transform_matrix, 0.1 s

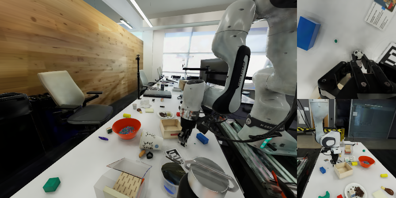R 370 115 19, 0 -1 -100, 48 88 -1, 23. Camera 443 584 428, 27 -90 -34, -96 -29 2
matrix: -0.879 0.476 -0.002 0.370 0.476 0.879 -0.006 0.115 -0.001 -0.006 -1.000 0.019; gripper: 0.023

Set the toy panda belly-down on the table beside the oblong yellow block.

matrix: -0.879 0.476 -0.002 0.369 0.476 0.879 -0.006 0.114 -0.001 -0.006 -1.000 0.041; gripper: 0.000
